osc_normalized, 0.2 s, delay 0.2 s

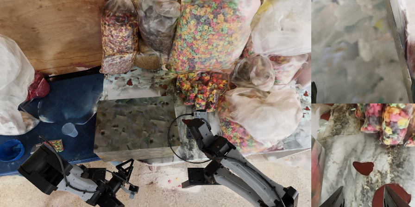R 221 -224 147, 73 2 -68, 3 -100 1, 42. L 41 73 73, 78 -61 -16, -13 10 -99, 98. Camera -96 -22 943, 47 -2 -88, 0 -100 2

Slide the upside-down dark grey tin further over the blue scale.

[0.000, 0.000, 0.000, 0.000, 0.000, 0.000, 0.15, 0.000, 0.000, 0.000, 0.000, 0.000, 0.000, -0.99]
